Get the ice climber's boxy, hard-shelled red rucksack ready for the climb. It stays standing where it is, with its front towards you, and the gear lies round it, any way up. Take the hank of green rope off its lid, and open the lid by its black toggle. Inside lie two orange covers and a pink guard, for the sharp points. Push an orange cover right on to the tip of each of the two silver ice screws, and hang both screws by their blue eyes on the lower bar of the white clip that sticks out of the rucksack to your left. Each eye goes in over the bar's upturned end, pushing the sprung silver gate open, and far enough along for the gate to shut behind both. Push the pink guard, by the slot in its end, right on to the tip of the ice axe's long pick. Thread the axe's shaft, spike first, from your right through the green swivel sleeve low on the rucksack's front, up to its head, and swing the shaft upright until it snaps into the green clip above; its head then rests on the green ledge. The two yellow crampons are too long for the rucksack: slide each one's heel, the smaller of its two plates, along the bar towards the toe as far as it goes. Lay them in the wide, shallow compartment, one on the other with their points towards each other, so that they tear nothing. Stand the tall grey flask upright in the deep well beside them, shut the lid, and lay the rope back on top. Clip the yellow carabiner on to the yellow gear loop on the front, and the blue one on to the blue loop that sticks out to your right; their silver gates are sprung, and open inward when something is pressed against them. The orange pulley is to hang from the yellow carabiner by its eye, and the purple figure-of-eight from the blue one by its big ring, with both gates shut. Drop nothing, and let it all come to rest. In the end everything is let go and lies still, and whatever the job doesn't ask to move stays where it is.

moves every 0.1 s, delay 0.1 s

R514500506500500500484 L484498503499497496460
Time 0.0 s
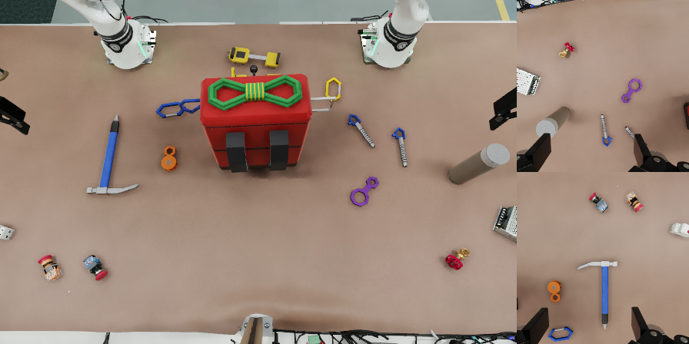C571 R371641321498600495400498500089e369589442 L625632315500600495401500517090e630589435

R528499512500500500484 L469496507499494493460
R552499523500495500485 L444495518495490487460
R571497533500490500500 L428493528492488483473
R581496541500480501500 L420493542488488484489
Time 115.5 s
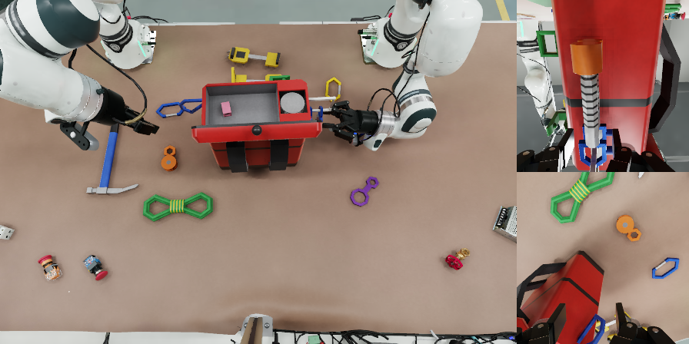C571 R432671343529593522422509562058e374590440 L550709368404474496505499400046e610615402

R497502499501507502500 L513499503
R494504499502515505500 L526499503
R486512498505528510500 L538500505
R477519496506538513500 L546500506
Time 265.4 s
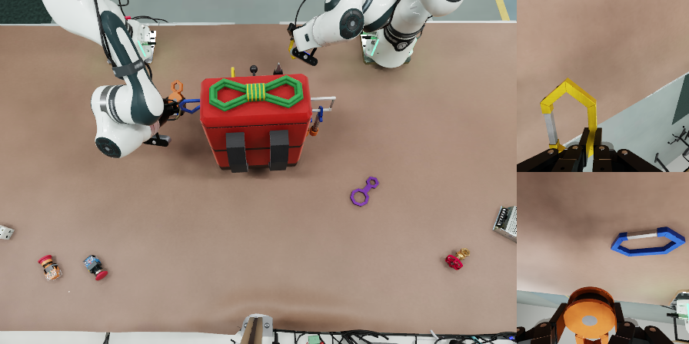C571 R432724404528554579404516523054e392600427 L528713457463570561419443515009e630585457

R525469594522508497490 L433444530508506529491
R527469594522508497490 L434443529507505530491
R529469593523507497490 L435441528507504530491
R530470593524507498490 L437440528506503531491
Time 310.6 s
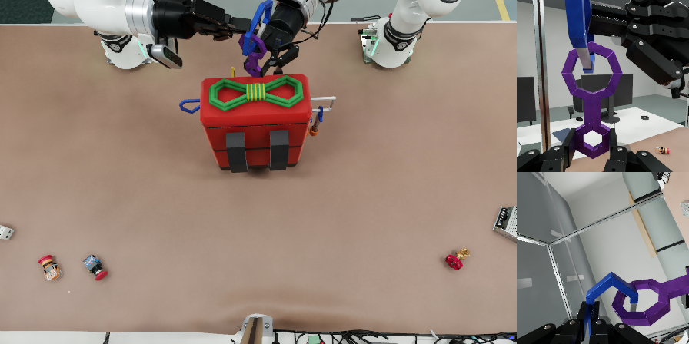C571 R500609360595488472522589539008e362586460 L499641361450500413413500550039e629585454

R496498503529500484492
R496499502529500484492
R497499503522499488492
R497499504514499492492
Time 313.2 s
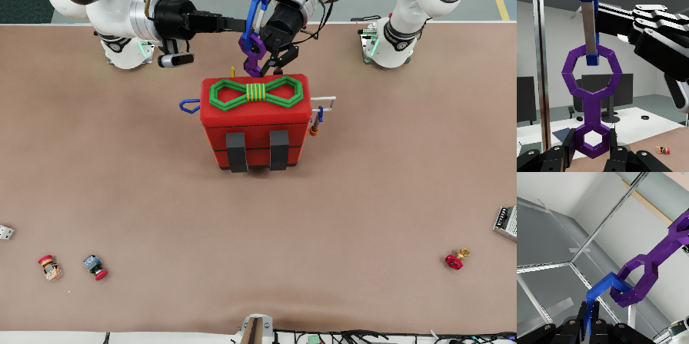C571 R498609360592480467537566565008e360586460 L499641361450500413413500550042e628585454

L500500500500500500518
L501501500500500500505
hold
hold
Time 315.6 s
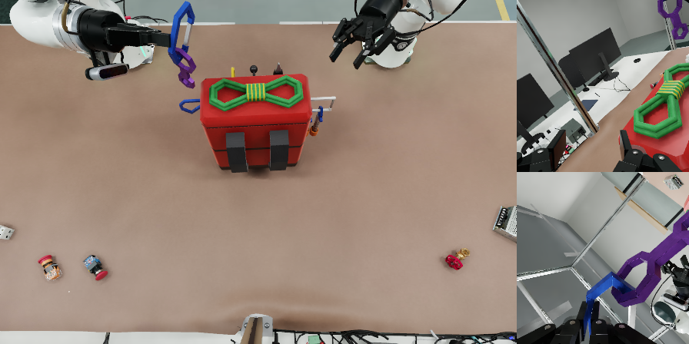C571 R461610352595486471531565569008e340591469 L553642366441529424438545565062e672598480

R439528492515491506492 L554501536493506484500
R449541489518491508492 L531503526494502490500
R458549487520491510492 L516504516496500494500
R471560485522492511492 L506504509497499497500
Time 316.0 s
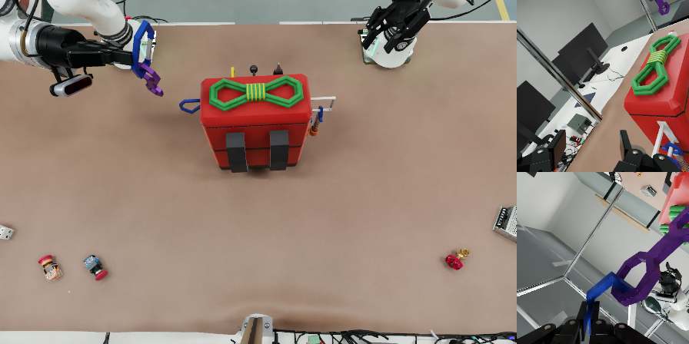C571 R440620348597497478520555581008e337592470 L569641374440534427452557566062e667604500

R481567482522493513492 L502504506
R491573483522494515492 L503504504
R496577485522494515492 L503503504
R501578489522494515492 L504502503
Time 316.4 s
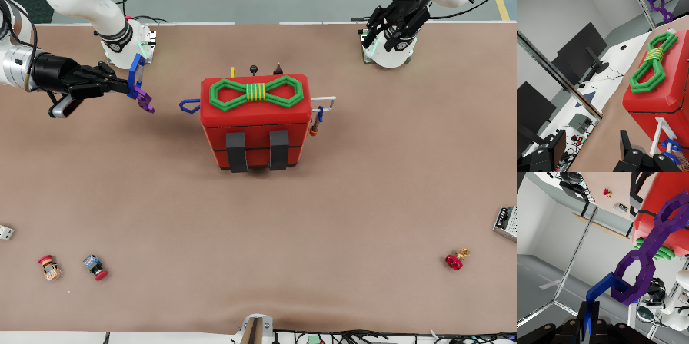C571 R435636344598509483512542590008e342590465 L569642375440534428453558566062e666604502

R503578493522494515492 L504500502
R506577497521495515492 L505498501
R509576500521495514492 L504498500
R512574504520496513492 L503498499
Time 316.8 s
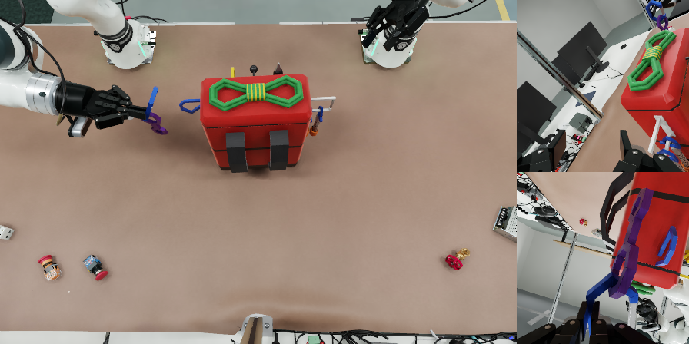C571 R437661341596526491503524597008e358588453 L570642376441534427452559565062e666605504

R513573506519496513492
R516568508518497512492
R518562508517498511492 L499501499
R519548507514499508492 L498501499
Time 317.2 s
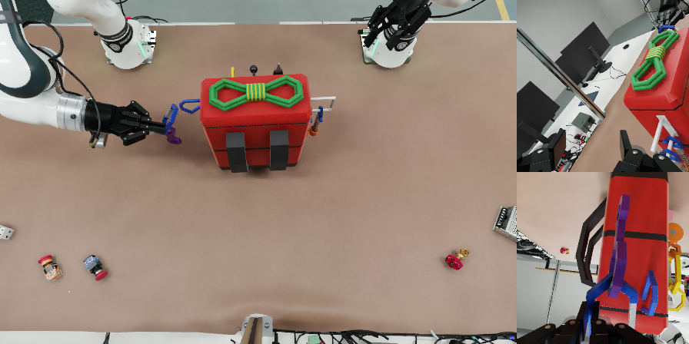C571 R442683344592539500496509600008e372589444 L571642376441533426452559564062e666606505

R520536505511500505492 L498501499
R513520503508501502492 L498501499
R506509502506501500492 L498501499
R501501501505502499492 L498501499
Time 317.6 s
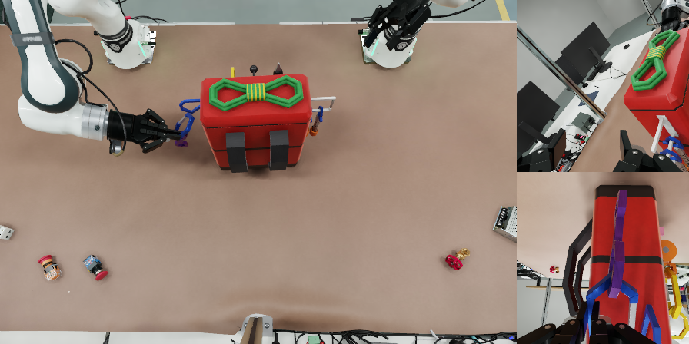C571 R447693345590544504494503600008e380591439 L571642376441533426452559564062e666606505

R498496501505502498492 L498501499
R498496502505502498492 L498501499
R498496502505502498492 L498501499
R497497502504502499492 L498501499
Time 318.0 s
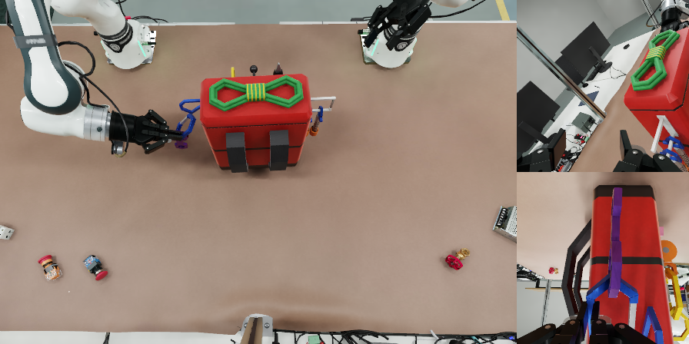C571 R448692345590544504495502600008e381591438 L571642376441533426452559564062e666606505

R497498501503502499492 L498501499
R497498501 L498501499
R498498502
R499499502
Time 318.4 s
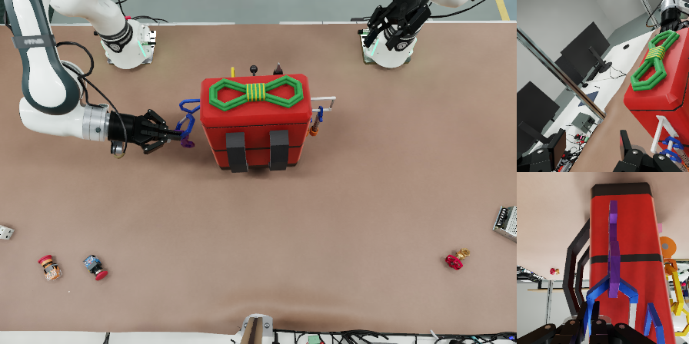C571 R447692344590543504496499600008e380591438 L570642376441533426452559565062e666606505

R499499503
R500499503
R500499502
R500498502 L501498499
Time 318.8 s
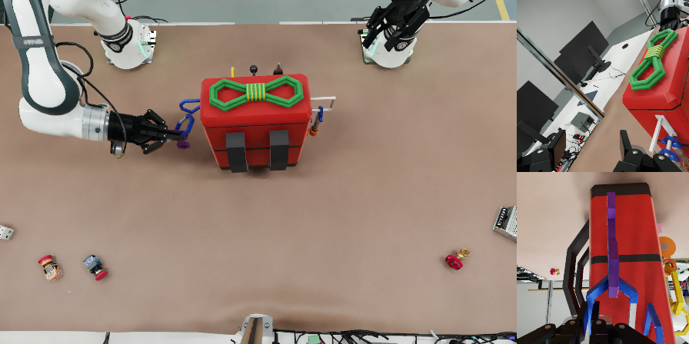C571 R447692345590543504496498600008e380591438 L570643376441533426452559565062e666606504

R500498501 L501498499
R500498501 L501498499
hold
hold
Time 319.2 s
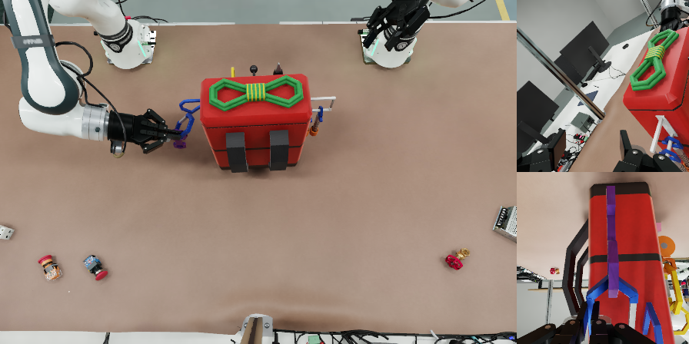C571 R447692345591542504496498600008e380591438 L570642376441533426452559565062e666606504

hold
hold
hold
hold
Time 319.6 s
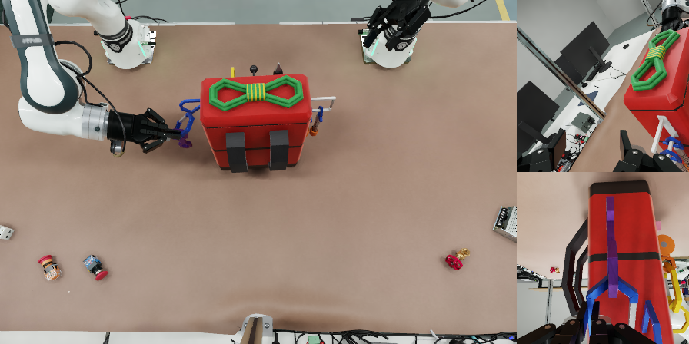C571 R447691345591542504496498600008e380591439 L570642376441533426452559565062e666606504

hold
hold
hold
hold
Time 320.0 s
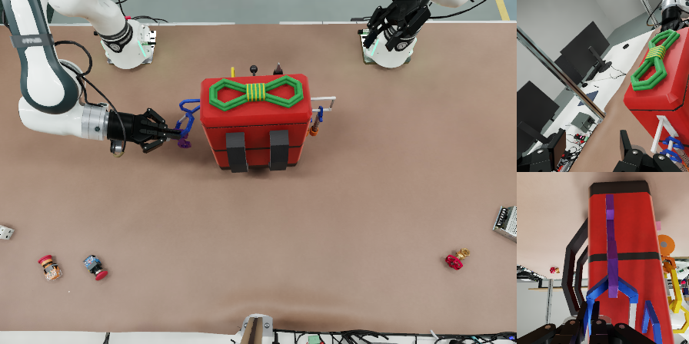C571 R447691345591542504496498600008e380591439 L570642376441533426452559565062e666606504

hold
hold
hold
hold
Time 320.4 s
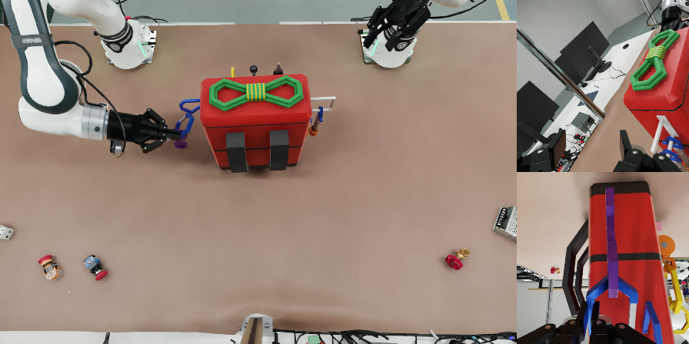C571 R447692345591542504497498600008e380591439 L570642376441533426452559565062e666606504

hold
hold
hold
hold
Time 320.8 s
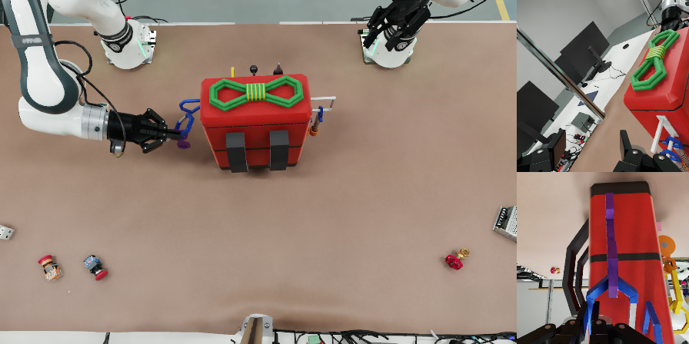C571 R447692345591542504497499600008e380591439 L570642376441533426452559565062e666606504

hold
hold
hold
hold
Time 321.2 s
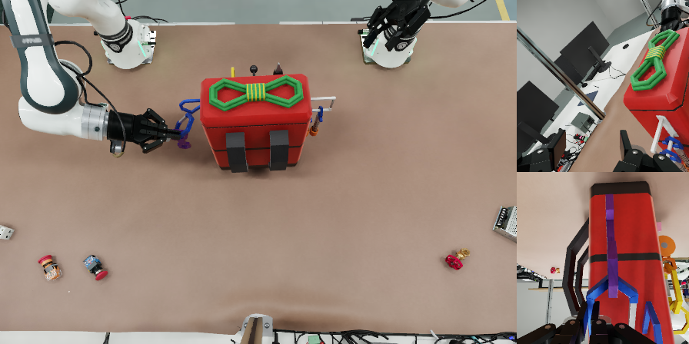C571 R447692345591542504497499600008e380591439 L570642376441533426452559565062e666606504

hold
hold
hold
hold
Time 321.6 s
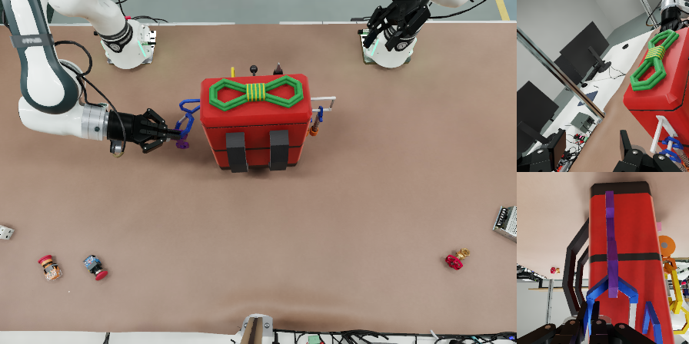C571 R447692345591542504497499600008e380591439 L570642376441533426452559565062e666606504

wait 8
R500500506
R500500512500499500492
R499500517501498499492
R499497521
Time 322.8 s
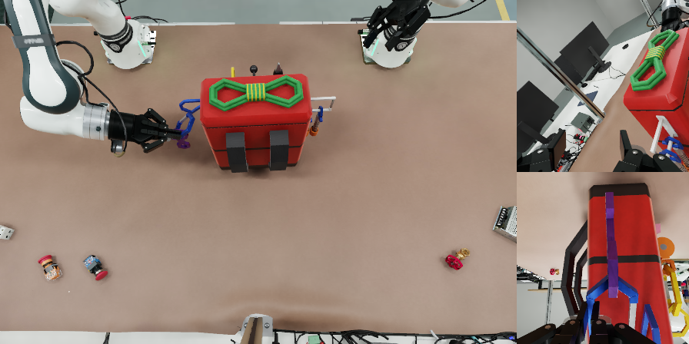C571 R447693346590543504496498600008e380591439 L570642376441533426452559565062e666606504

R497495523
R495494525
R494494526
R494494527
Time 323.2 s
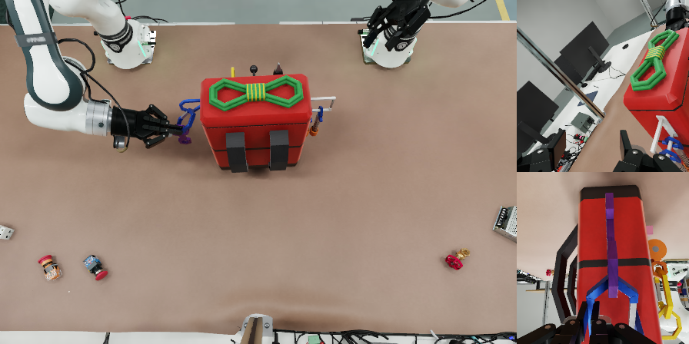C571 R447694351590542505496498600008e378590441 L570642376441533426452559565062e666606504

R496493522
R497493516
R495496512
R493501509
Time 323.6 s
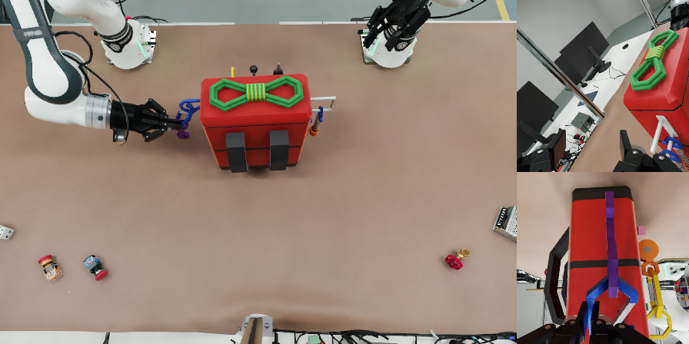C571 R446694355591542504496498600008e373589443 L570642376441533426452559565062e666606504

R490505508
R487507507
R488505505
R490502503
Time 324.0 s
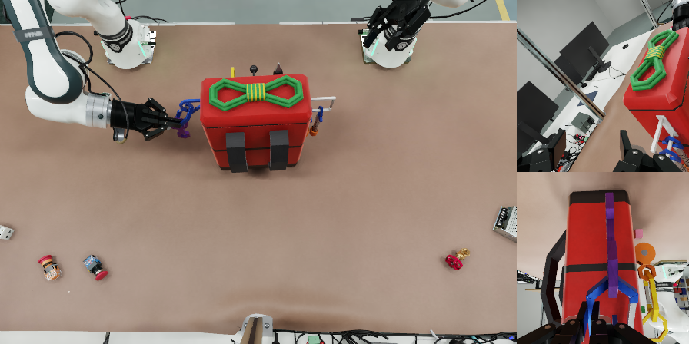C571 R444696357591542504496498600008e373589444 L570642376441533426452559565062e666606504

R493499502
R494498501
R497502502501498495492
R500506502501498491492
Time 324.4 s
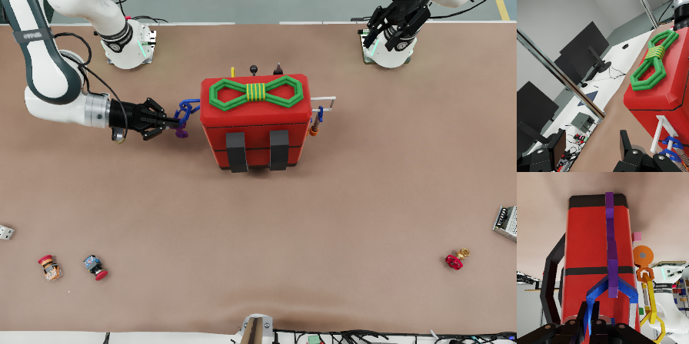C571 R443697357591541505495498600008e373589443 L570642376441533426452559565062e666606504

R504511501501499487492
R509516497501501484492
R513520495502502483492
R515521493502502482492
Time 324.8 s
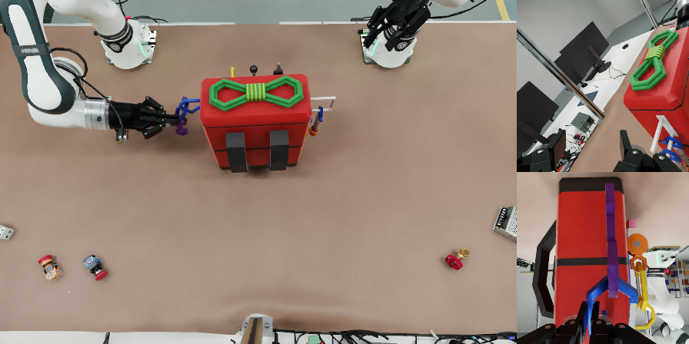C571 R444696360597525508493498600008e379592437 L570642376441533426452559565062e666606504

R512518492501501488492
R513516491501501489492
R512514492501501489492
R512512493501501488492
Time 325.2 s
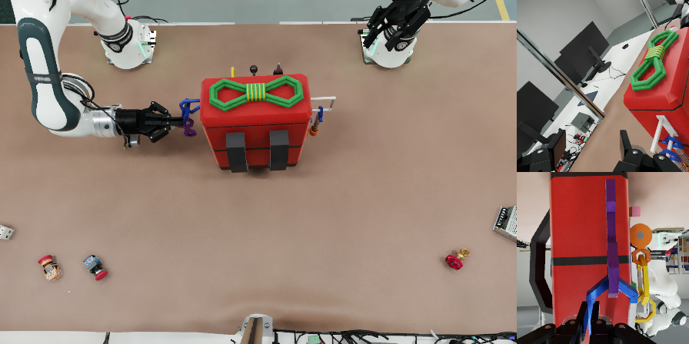C571 R447699360599511508492498600008e388598427 L570642376441533426452559565062e666606504

R512511493501501486492
R512511492501501486492
R513511492502501485492
R510511492501501490492
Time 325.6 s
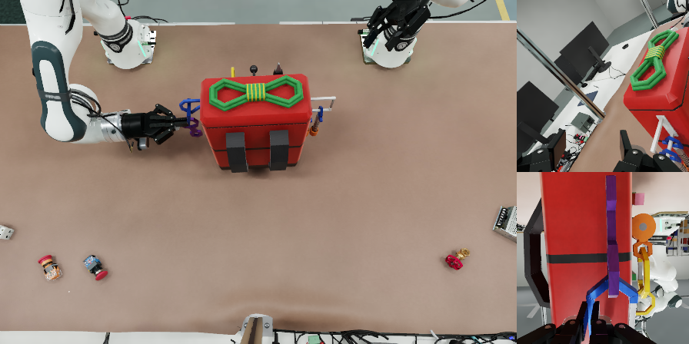C571 R449700360600496508492499600008e393604420 L570642376441533426452559565062e666606504

R508510492501501494492
R505507492501502497492
R504505493
R503504494
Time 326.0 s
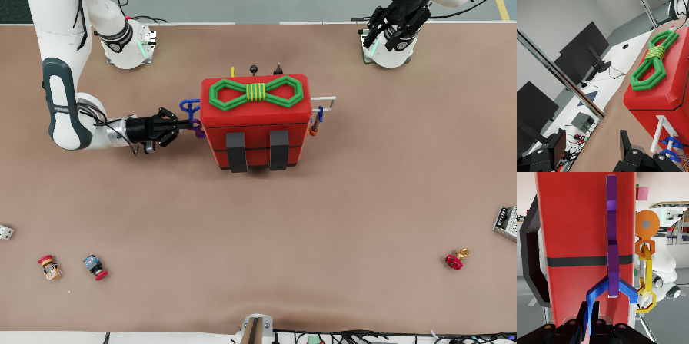C571 R450702360599492508491499600008e395608416 L570642376441533426452559565062e666606504

R503503494
R503504496
R503504497
R502503499
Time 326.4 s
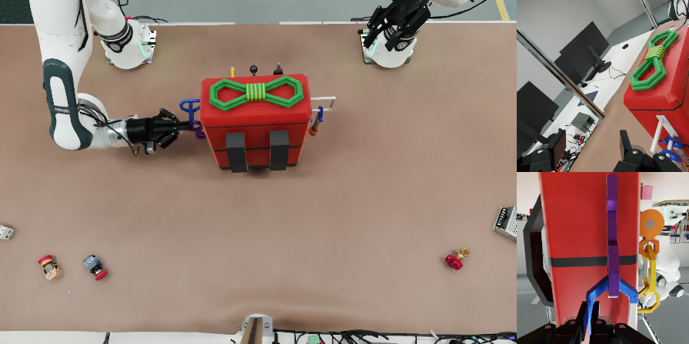C571 R451702359599491506494498600008e396609415 L570642376441533426452559565062e666606504

hold
hold
hold
hold
R500499500500499500514
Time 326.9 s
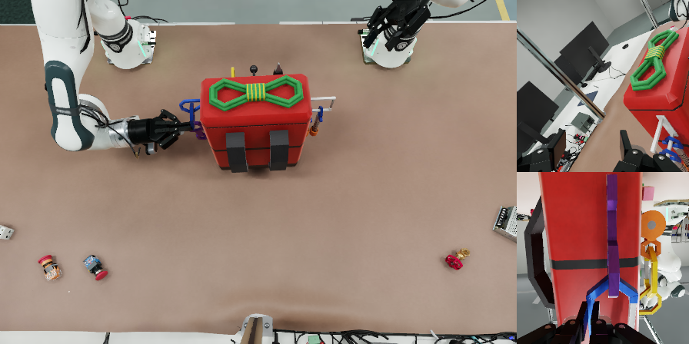C571 R451703358599490506494498600008e396609415 L570642376441533426452559565062e666606504

R500499500500499500512
R500500500500499500512
hold
R499502501
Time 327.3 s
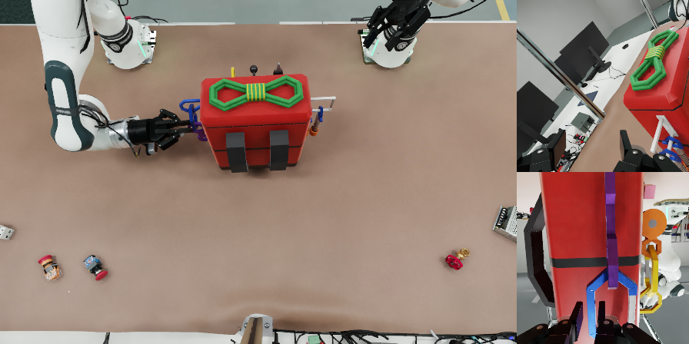C571 R451702358599490506493499600020e396609415 L570642376441533426452559565062e666606504

R499502501
R499502501
hold
hold
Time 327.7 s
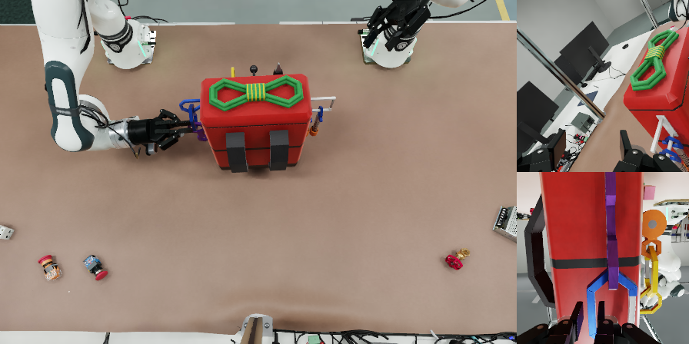C571 R451702358599490506493498600020e396610415 L570642376441533426452559565062e666606504

hold
hold
R491500501
R482501500
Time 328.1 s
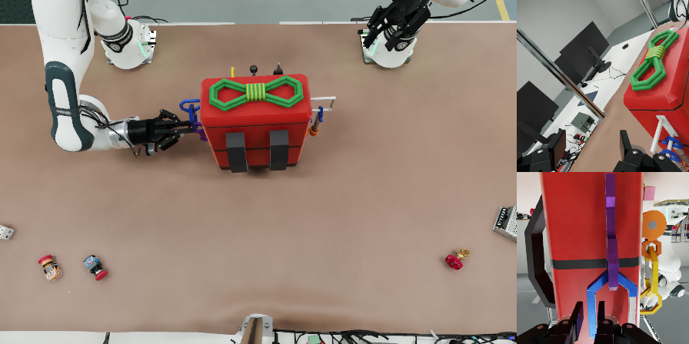C571 R451703358599490506493498600020e396610414 L570642376441533426452559565062e666606504

R474502499
R470503498
R463498498499500501530
R461494498498500501530
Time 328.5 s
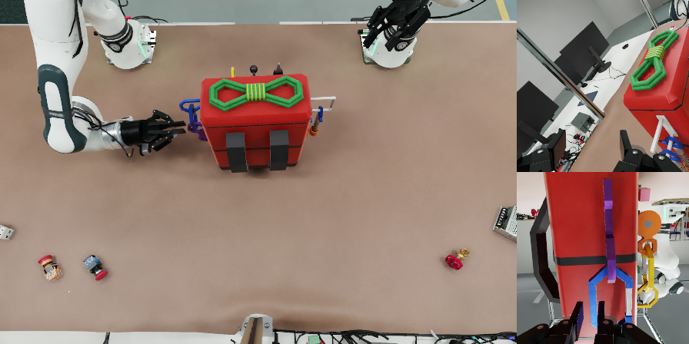C571 R443703357599490506493497600021e393610412 L570642376441533426452559565062e666606504

R463490499498500501528
R474492500498500501515
R480492501
R484492502
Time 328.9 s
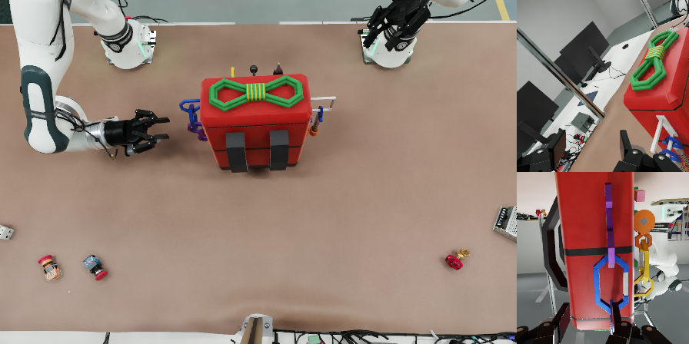C571 R433701356599490505494497600049e390610411 L570642376441533426452559565062e666606504

R485492503
R485491502
R486492502
R487492502
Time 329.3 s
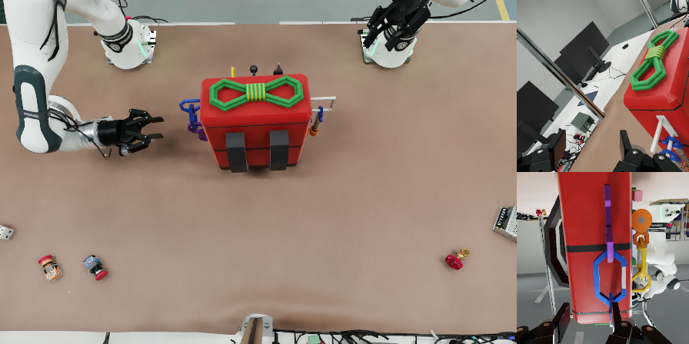C571 R429700356599490506494497600049e388610411 L570642376441533426452559565062e666606504

R488492502
R489492502
R489492502
R492493502
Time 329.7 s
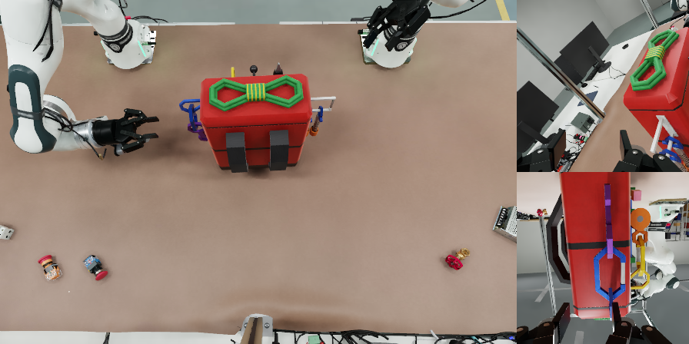C571 R426699356599490506494497600049e387610410 L570642376441533426452559565062e666606504

R494494503
R497494503
R498494503
R498495503
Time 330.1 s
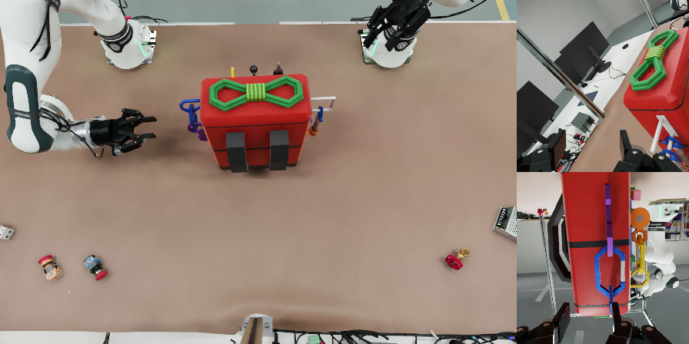C571 R425699356599490506494497600049e387610410 L570642376441533426452559565062e666606504

R498495503
R499495503
R500495503
R501496502
R502497502
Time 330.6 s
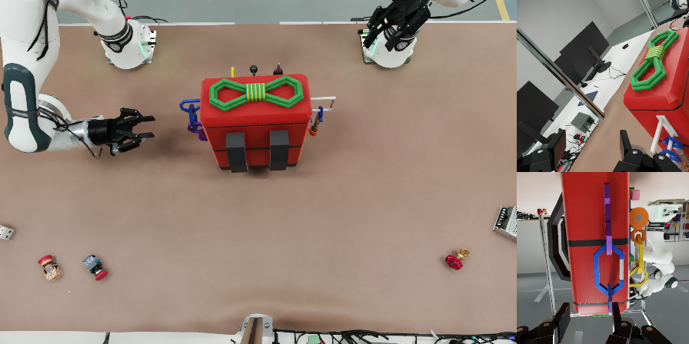C571 R424698356599490507493498600049e386609411 L570642376441533426452559565062e666606504

R503499502
R502501503
R501503502
R500503501
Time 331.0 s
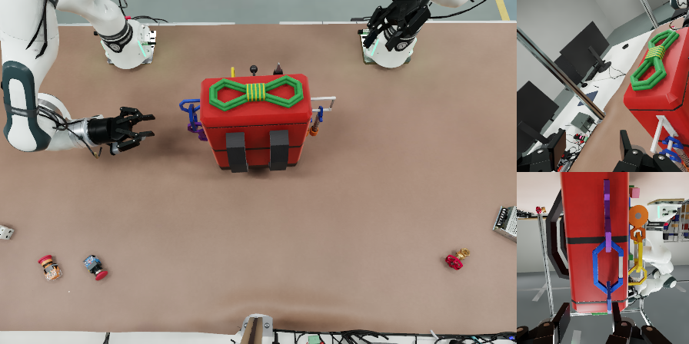C571 R425697357599490507493498600049e386609411 L570642376441533426452559565062e666606504

R500502500
hold
hold
hold
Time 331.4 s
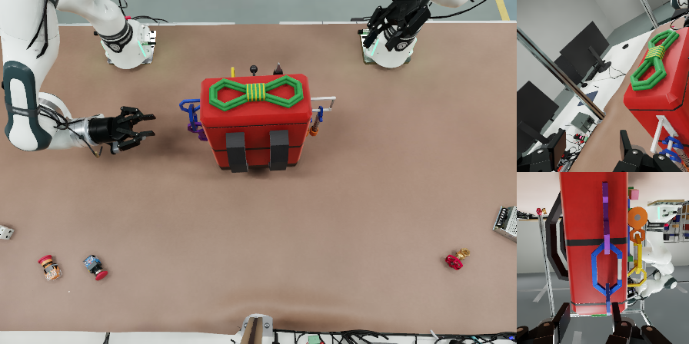C571 R425698357599491507493498600049e386609411 L570642376441533426452559565062e666606504

hold
hold
hold
hold
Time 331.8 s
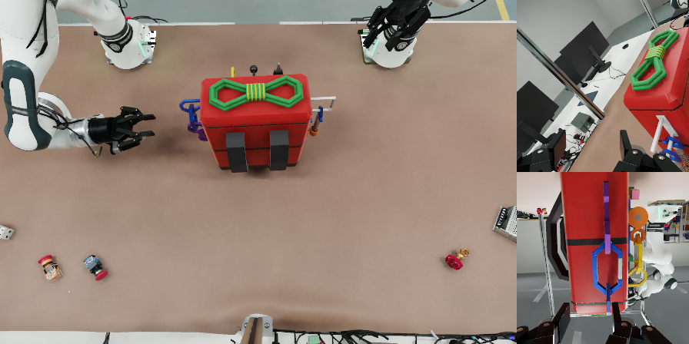C571 R425697357599491507493498600049e386609412 L570642376441533426452559565062e666606504

hold
hold
hold
hold
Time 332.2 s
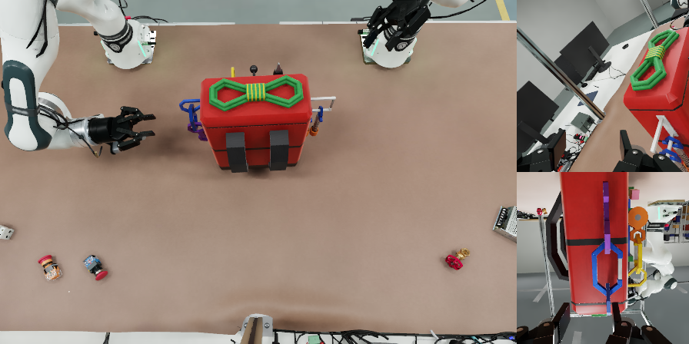C571 R425697357599491507493498600049e386609412 L570642376441533426452559565062e666606504

hold
hold
hold
hold
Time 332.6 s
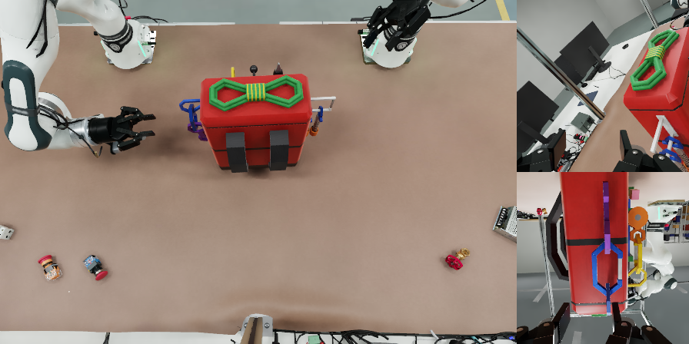C571 R425697357599491507493498600049e386609412 L570642376441533426452559565062e666606504

done
